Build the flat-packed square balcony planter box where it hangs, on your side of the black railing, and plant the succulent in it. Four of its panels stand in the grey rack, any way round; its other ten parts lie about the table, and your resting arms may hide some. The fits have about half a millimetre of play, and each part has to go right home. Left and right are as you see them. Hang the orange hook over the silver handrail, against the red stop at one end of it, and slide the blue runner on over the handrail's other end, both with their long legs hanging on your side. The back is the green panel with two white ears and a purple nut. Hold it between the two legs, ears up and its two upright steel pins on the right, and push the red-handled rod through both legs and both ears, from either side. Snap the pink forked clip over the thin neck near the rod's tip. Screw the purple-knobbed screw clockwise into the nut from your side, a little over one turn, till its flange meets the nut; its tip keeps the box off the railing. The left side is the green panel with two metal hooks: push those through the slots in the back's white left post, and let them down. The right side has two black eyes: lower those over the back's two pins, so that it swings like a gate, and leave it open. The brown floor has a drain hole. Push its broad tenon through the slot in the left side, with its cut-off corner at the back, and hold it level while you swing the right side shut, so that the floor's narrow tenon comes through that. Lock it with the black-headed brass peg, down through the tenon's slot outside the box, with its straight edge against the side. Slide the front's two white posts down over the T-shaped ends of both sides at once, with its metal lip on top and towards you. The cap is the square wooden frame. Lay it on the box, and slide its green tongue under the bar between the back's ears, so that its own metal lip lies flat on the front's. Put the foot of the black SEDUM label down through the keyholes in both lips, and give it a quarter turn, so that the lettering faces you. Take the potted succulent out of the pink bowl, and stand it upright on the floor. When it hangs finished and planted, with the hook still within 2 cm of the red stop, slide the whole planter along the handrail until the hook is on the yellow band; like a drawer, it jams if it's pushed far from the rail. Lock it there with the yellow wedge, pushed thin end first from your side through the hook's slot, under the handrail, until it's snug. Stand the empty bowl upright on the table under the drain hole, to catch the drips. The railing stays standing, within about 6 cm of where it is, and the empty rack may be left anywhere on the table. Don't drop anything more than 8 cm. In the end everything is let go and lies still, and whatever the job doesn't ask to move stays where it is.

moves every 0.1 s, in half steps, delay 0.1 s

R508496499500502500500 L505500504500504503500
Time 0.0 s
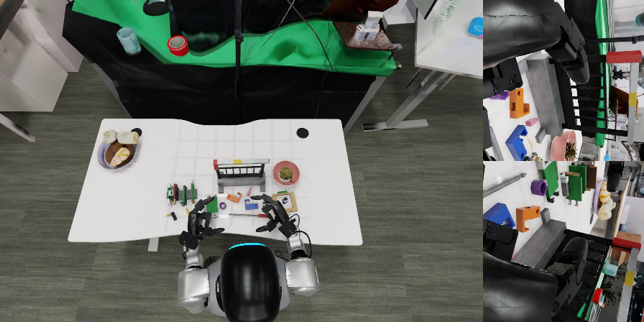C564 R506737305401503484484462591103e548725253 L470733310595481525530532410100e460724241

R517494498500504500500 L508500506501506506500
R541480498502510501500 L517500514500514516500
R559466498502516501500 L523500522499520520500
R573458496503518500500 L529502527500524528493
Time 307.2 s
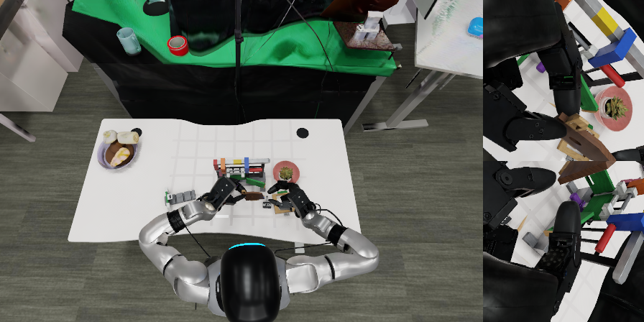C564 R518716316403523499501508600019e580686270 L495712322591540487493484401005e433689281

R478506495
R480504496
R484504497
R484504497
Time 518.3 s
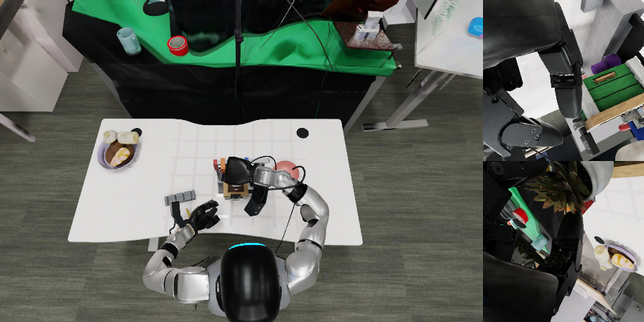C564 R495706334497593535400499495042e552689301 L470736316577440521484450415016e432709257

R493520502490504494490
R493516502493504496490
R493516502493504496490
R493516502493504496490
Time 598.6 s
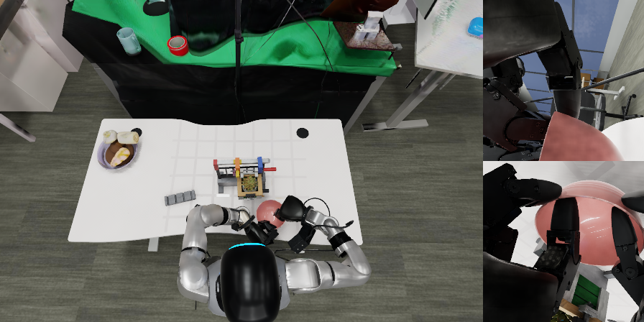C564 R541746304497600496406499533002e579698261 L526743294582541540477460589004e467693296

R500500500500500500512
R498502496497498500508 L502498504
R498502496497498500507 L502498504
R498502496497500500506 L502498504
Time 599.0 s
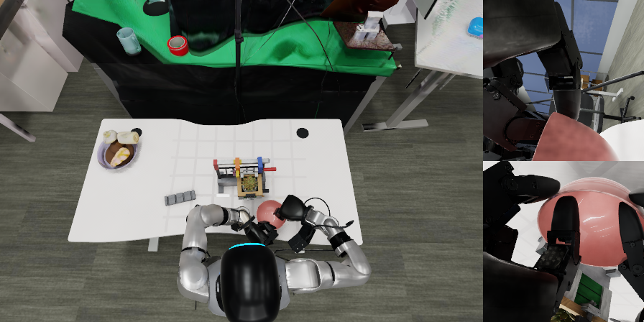C564 R541746305497600497406498534007e579698261 L525743293582542539478460589004e467693296

R499502494498500499505
R500502497500500500505
R498500499500500500505
R500500500500500500505
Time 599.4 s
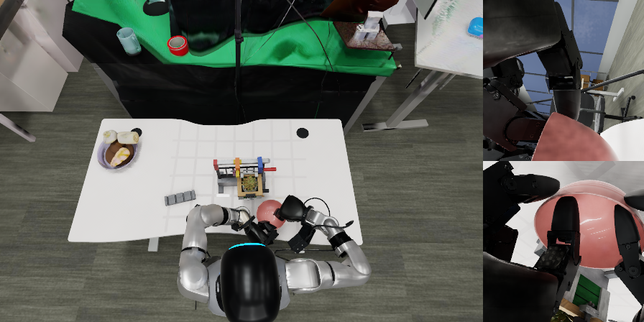C564 R541746304497600496406499534008e579698261 L526743294582541539478460589004e467693296

R500492500500500500505
R500484500500500500505
R499470502500500500505
R500462503500500500505
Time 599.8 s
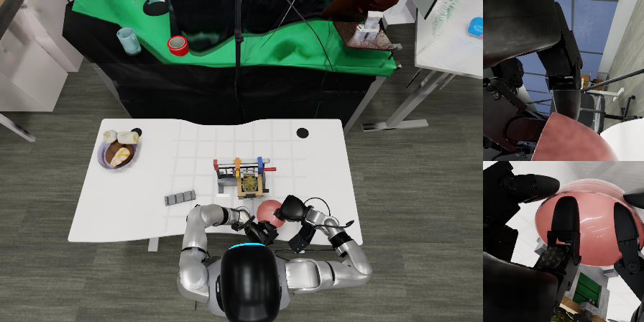C564 R541745304497600495406499533008e579697261 L526743294582541539478460589004e467693296

R500462500500500500505
R500466500502500501505
R499480502500502503505
R499490502
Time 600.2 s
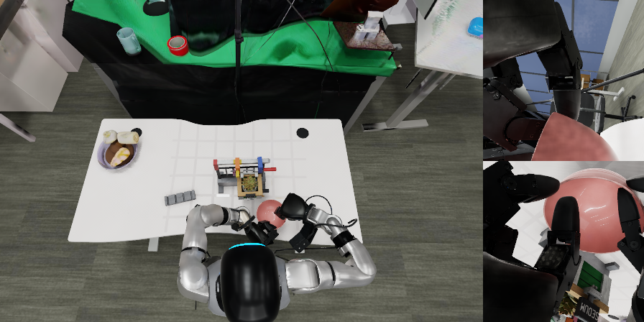C564 R541739304498600496406499533008e580694261 L526743294582541539478460589004e467693296

hold
hold
hold
hold
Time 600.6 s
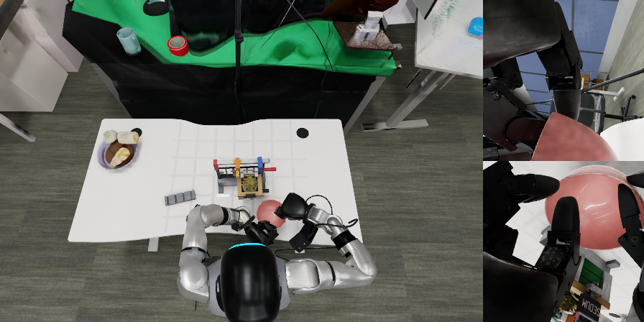C564 R541739304497600495406499534008e580693261 L526743294582541539477460589004e467693296

L499502502500498500500
L495506503500492500500
L489512509499482502500
L480518515499472502500
L476522516496466502500
L472522518496462502500
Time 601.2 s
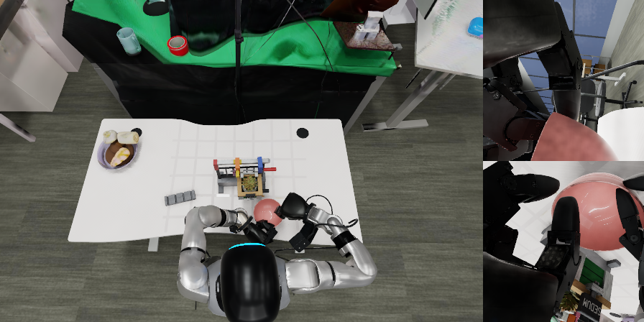C564 R541738304497600495406498534008e580693261 L524746296576542549466461586004e465695295

L472514524499462502500
L468508528499460502500
L471504528499464502500
L475502524497468500500
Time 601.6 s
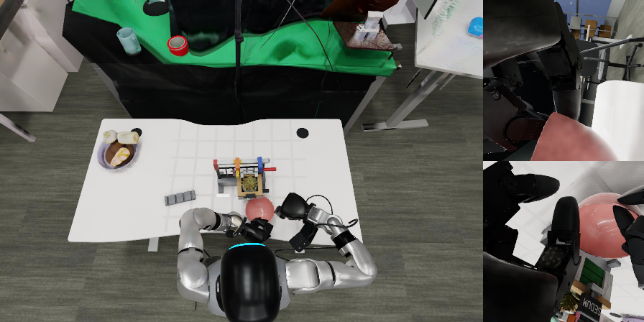C564 R541738304497600495406498534008e580693261 L520748301561543566447461575004e461696294

L482502519497474500500
L484500516497478500500
L487500513497482500500
L488500511498484499500
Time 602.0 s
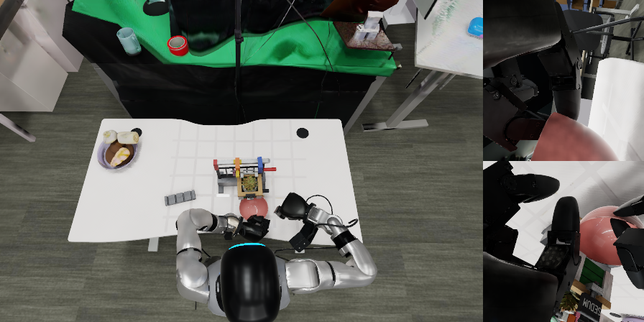C564 R541738304497600495406498534008e580693261 L517749305550545574436461566004e459696294

L489500509498484499500
L494498508500488500500
L495498506500490500500
L495498506498492499500
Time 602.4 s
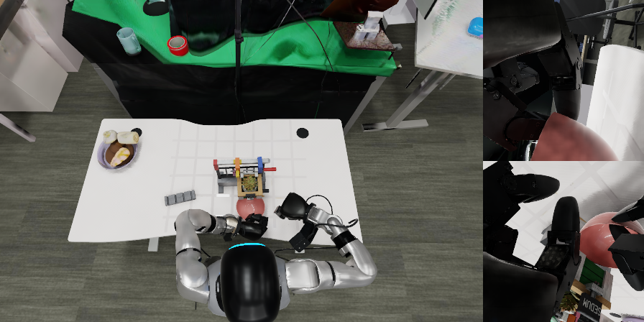C564 R541738304497600495406498534008e580693261 L515749307543545578430461560004e457696293

L496498505498494499500
hold
hold
hold
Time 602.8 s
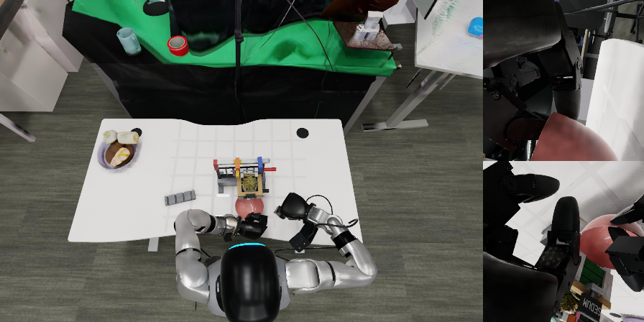C564 R541738304497600495406498534008e580693261 L515749308540545580428461558004e457696293

hold
hold
hold
hold
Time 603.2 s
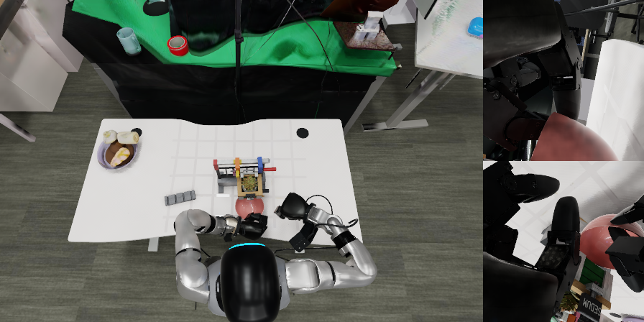C564 R541738304497600495406498534008e580693261 L515749307540546579428462558004e457697293

hold
L499506507
L501512514500500497500
L502516525501502496500
L501514533
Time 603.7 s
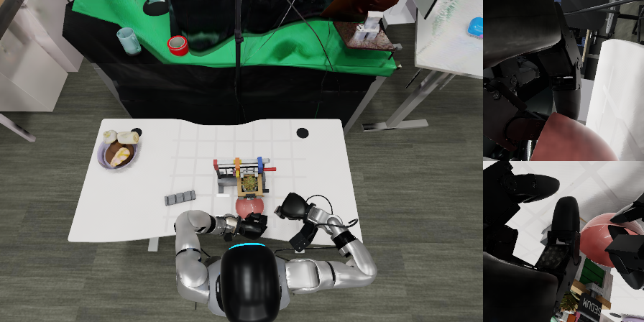C564 R541738304497600495406498534008e580693261 L515750308541546579428463559004e457698293

L499508538
L499504536
L497502531
L497502519
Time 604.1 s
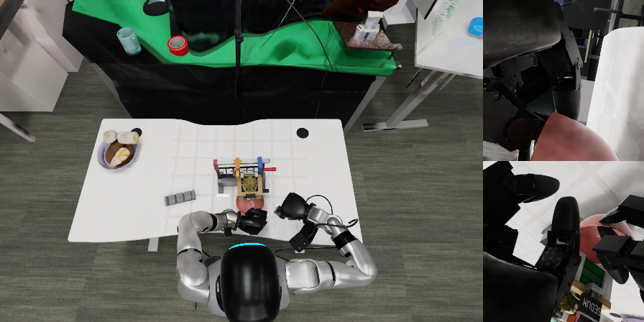C564 R541738304497600495406498534008e580693261 L515751313543544579428464559004e459700292

L497502516
L500504516
L499504520
L497502519
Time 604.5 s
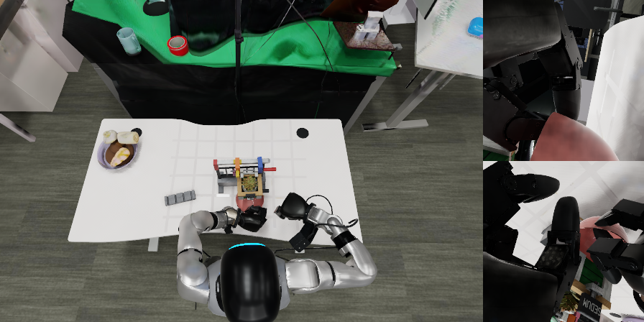C564 R541738304497600495406498534008e580693261 L515752316543544579428464559004e460701292

L497504516
L498506512
L498506509
L498502506
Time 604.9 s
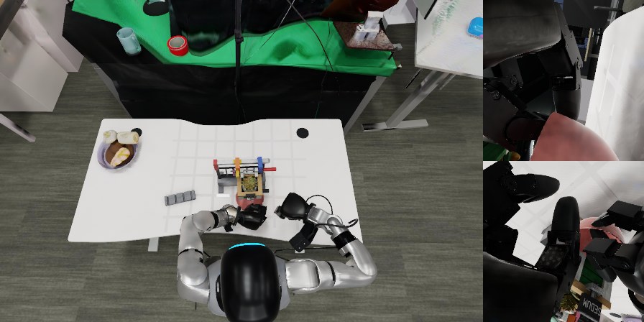C564 R541738304497600495406498534008e580693261 L515752317543545579428464559004e461702291

L499502504
hold
hold
hold
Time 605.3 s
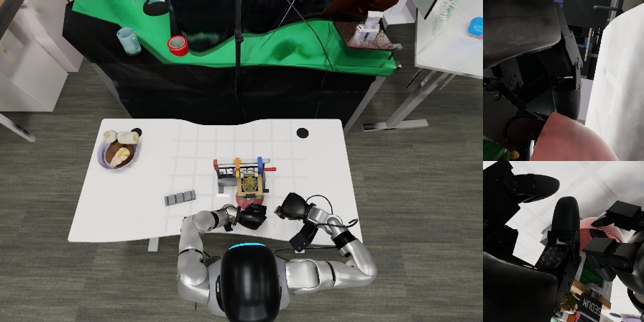C564 R541738304497600495406498534008e580693261 L515753318542544579428464559004e461702291

hold
hold
L500500500500500500515
L500500500500500500515
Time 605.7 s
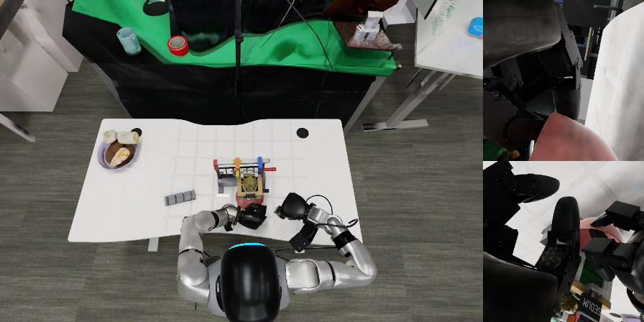C564 R541738304497600495406498534008e580693261 L515753318542545579428464559004e461702291

L500500500500500500510
L500500500500500500508
L500500500500500500507
L500500500500500500506
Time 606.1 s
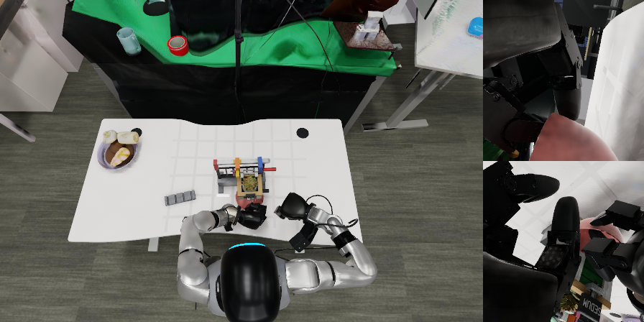C564 R541738304497600495406498534008e580693261 L515753318542545579428464559008e461702291

L500500500500500500505
L500500500500500500505
L500500500500500500505
L500500500500500500505
L500500500500500500505
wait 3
L495496493
L493492486
L489486475
L489484467
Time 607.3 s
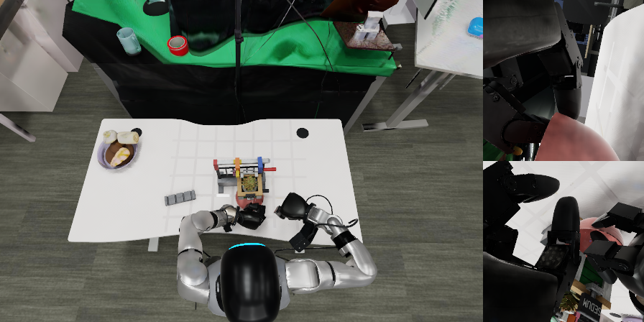C564 R541738304497600495406498534008e580693261 L514752317541545580427464558010e459701291

L479476456
L475470448
L464462449497510503500
L459460453495514506500
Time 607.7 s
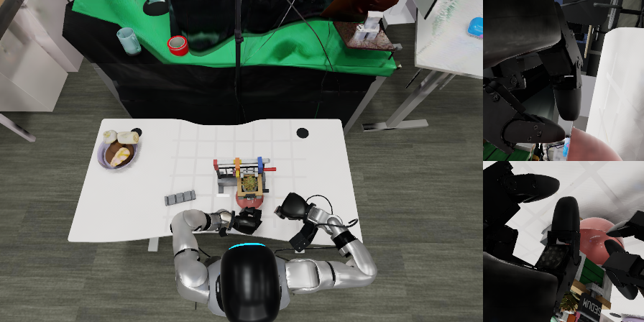C564 R541738304497600495406498534008e580693261 L509748312540545580427463558010e453695293

L454456462495512512500
L455456463496510515500
L469472469496508515500
L478486474495508512500
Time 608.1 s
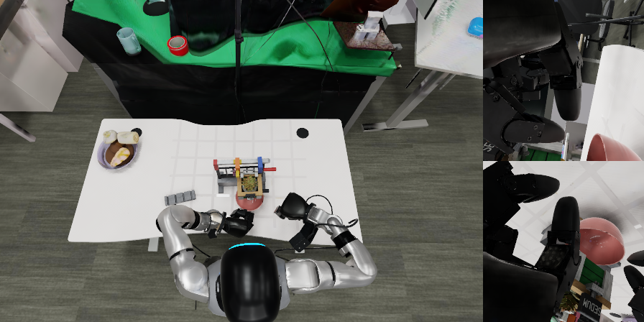C564 R541738304497600495406498534008e580693261 L501740308541548578433459561010e447685294

L490498481496506507500e484492492
L493498489e484500492
L501498493
L506496492
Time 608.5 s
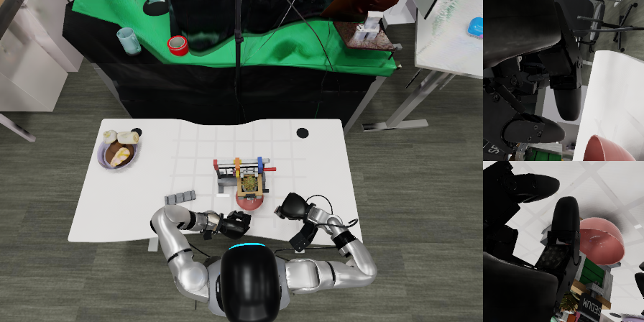C564 R541738304497600495406498534008e580693261 L498739306539552576436456563010e444682293

L502498494
L502498494
L501498496
hold
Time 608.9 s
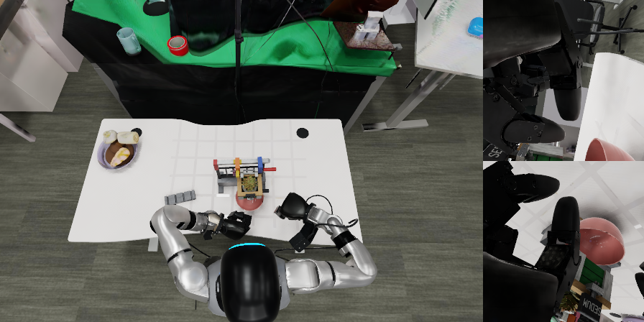C564 R541738304497600495406498534008e580693261 L499739305540551576436457564010e444682293

hold
hold
hold
hold
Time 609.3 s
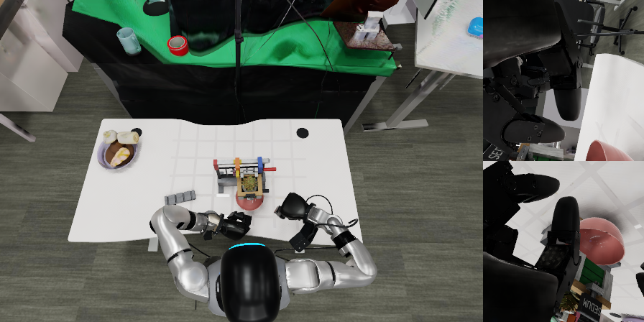C564 R541738304497600495406498534008e580693261 L499739305541551575436457564010e444682293

hold
hold
hold
hold
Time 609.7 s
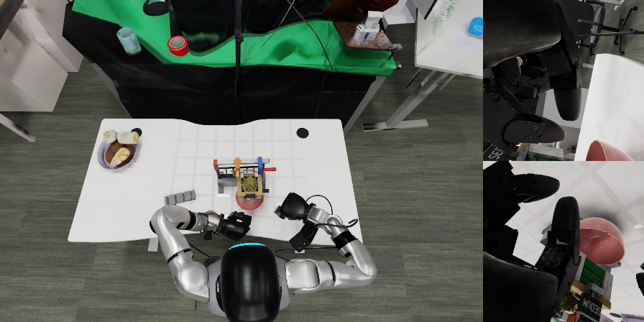C564 R541738304497600495406498534008e580693261 L499739305541551575436457564010e444682293

hold
hold
hold
hold
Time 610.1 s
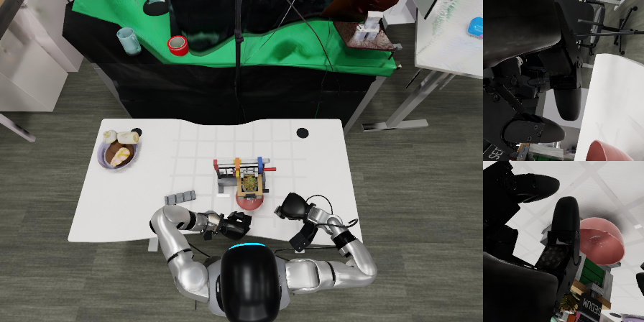C564 R541738304497600495406498534008e580693261 L499739305541551575436457564010e444682293

hold
hold
hold
hold
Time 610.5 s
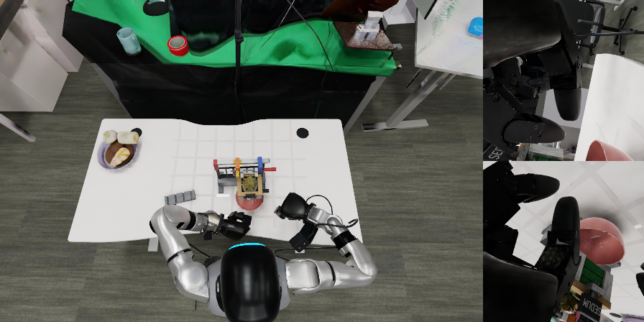C564 R541738304497600495406498534008e580693261 L499739305541551575436457564010e444682293

done
